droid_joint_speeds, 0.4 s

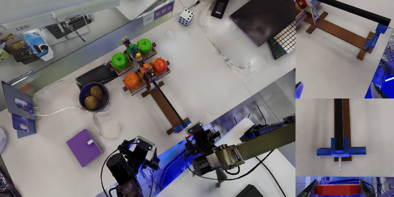R joints 74 92 75 -64 37 78, 195 -31 143, 58 -6 -81, -12 -99 -2, 46. L joints -8 74 60 -42 41 48, 296 144 184, 29 -70 -65, -92 -38 1, 83. Camera 277 158 1062, 17 -16 -97, -63 -77 1

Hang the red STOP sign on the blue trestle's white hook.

[-0.04, 0.01, 0.02, 0.00, -0.05, -0.04, 1.00, 0.00, 0.00, 0.00, 0.00, 0.00, 0.00, 0.00]
